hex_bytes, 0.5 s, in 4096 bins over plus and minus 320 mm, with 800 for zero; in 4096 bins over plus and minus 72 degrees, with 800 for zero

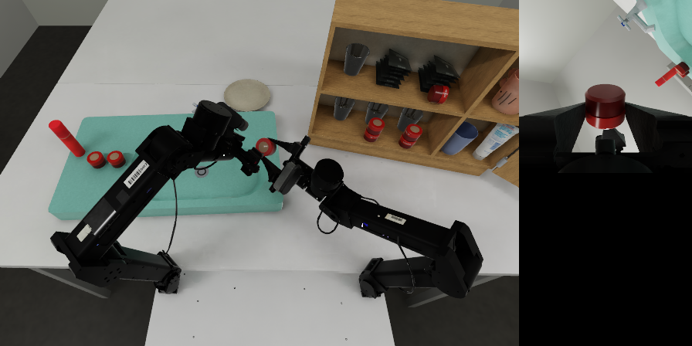R 19 607 471, -76 -10 64, -52 69 -50, 47. L -22 560 436, 57 64 51, -68 1 74, 68. Camera 837, 0 84 54, 100 0 0

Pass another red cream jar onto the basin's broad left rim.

7FB7FC8028008008009B98008098CE8007FB804389
